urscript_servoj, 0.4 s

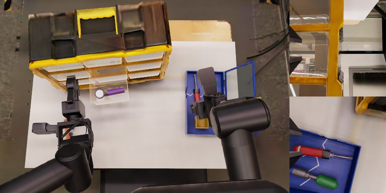R joints 9 0 13 -117 7 89 6, 297 -145 81, 24 9 -97, 23 -97 -3, 27. L joints 0 47 -61 -105 158 -55 -47, 369 286 158, 98 12 -14, 14 1 99, 24. Camera 164 49 975, 18 0 -98, -1 -100 0
servoj([0.1548, -0.0019, 0.2306, -2.0400, 0.1198, 1.5582, 0.1093]) # right
rq_move(190) # right
servoj([0.0047, 0.8277, -1.0640, -1.8358, 2.7497, -0.9650, -0.8128]) # left
rq_move(198) # left

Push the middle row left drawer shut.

servoj([0.1282, -0.0013, 0.0703, -1.9400, -0.5537, 1.5109, -0.5703]) # right
rq_move(187) # right
